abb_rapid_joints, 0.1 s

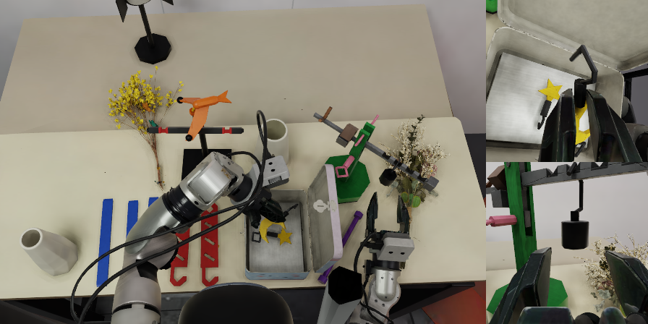R joints 1 -2 -29 -1 15 -24 21, 285 -292 110, 96 -16 25, -16 -99 -1, 42. L joints -81 18 -40 19 -30 78 -61, 261 -82 116, -24 -68 -69, -89 -13 44, 8. Camera -9 -3 864, 46 -2 -89, -5 -100 -1
T_ROB_R: MoveAbsJ [1.1,-1.9,-28.8,-1.0,14.6,-24.0,21.3], vmax, fine, tool0;
T_ROB_R: g_MoveTo 41.7;
T_ROB_L: MoveAbsJ [-81.2,17.6,-40.4,18.9,-30.1,78.3,-60.7], vmax, fine, tool0;
T_ROB_L: g_MoveTo 8.4;

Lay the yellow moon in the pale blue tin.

T_ROB_R: g_MoveTo 41.5;
T_ROB_L: MoveAbsJ [-79.6,17.0,-42.4,19.9,-30.1,75.0,-58.1], vmax, fine, tool0;
T_ROB_L: g_MoveTo 0.0;
